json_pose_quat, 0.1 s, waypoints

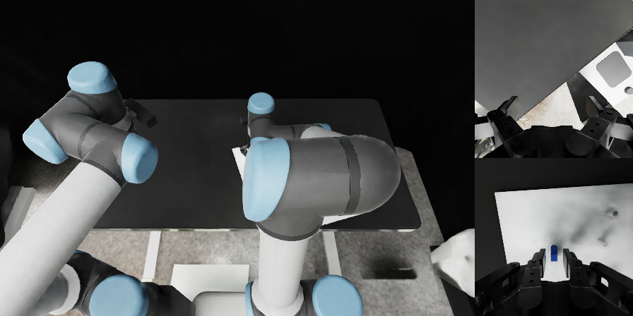R 502 -93 44, 0 -1 -100, 22 -98 1, 24. L 326 253 288, -4 2 -100, -66 -75 1, 85. Camera -81 -32 942, 54 1 -84, 0 -100 -1
{"right": {"position": [0.502, -0.093, 0.044], "rotation": [0.003, 0.994, 0.110, 0.001], "gripper": 0.024}, "left": {"position": [0.326, 0.253, 0.288], "rotation": [0.002, -0.935, 0.353, 0.022], "gripper": 0.085}}

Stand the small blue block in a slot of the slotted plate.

{"right": {"position": [0.502, -0.093, 0.038]}}
